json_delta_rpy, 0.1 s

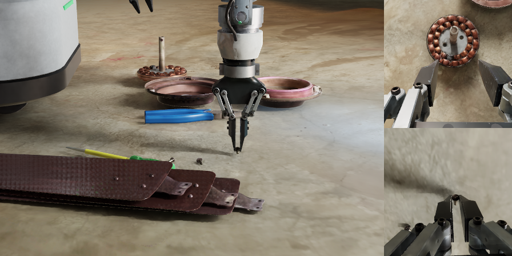R 379 -445 18, 0 0 -100, 99 -13 0, 9. L 217 157 196, 30 -30 -90, -70 -71 0, 45. Camera 228 -1454 363, 7 95 -29, 100 -7 0

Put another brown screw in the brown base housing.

{"right": {"position": {"x": -1.6, "y": 10.9, "z": 10.9}, "rotation": {"roll": -0.3, "pitch": 0.1, "yaw": -1.0}, "grip": 0.00}, "left": {"grip": 0.46}}
